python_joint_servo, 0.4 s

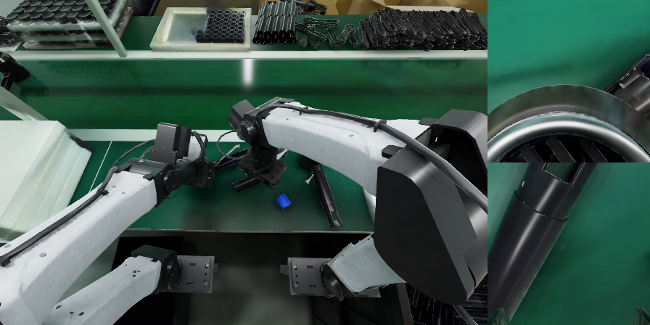R joints 36 100 67 -59 -1 69, 238 -29 67, -4 -2 -100, -55 -83 3, 60. L joints -10 68 31 -24 0 0, 265 153 65, 47 -9 -88, -17 -98 0, 74. Camera 26 9 574, 46 2 -89, 2 -100 -2
right.servo_j([0.621, 1.739, 1.163, -1.031, -0.009, 1.205])
right.gripper.move(0.060)
left.servo_j([-0.172, 1.187, 0.535, -0.416, 0.003, -0.001])
left.gripper.move(0.074)

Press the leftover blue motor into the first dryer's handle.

right.servo_j([0.591, 1.555, 0.986, -1.022, 0.007, 0.491])
left.servo_j([-0.170, 1.222, 0.499, -0.436, 0.001, -0.005])
left.gripper.move(0.033)
